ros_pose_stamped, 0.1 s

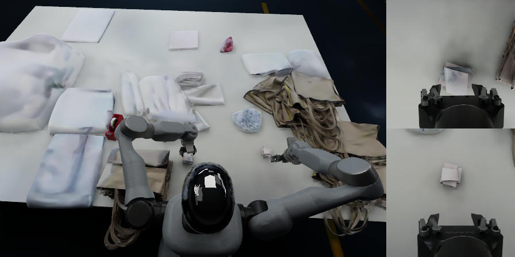R 413 -483 142, 25 -1 -97, 0 -100 1, 68. L 466 75 66, 1 0 -100, -22 98 -1, 66. Camera -155 41 1343, 55 1 -84, 3 -100 2
right_pose: {position: {x: 0.4132, y: -0.4831, z: 0.1419}, orientation: {x: 0.992, y: 0.002, z: 0.124, w: 0.004}}
right_gripper: {position: 0.0678}
left_pose: {position: {x: 0.4660, y: 0.0749, z: 0.0655}, orientation: {x: -0.109, y: 0.994, z: -0.002, w: 0.004}}
left_gripper: {position: 0.0658}

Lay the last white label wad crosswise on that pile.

right_pose: {position: {x: 0.4131, y: -0.4832, z: 0.1418}, orientation: {x: 0.992, y: 0.002, z: 0.123, w: 0.003}}
right_gripper: {position: 0.0689}
left_pose: {position: {x: 0.4711, y: 0.0742, z: 0.0797}, orientation: {x: -0.109, y: 0.994, z: -0.004, w: 0.003}}
left_gripper: {position: 0.0659}
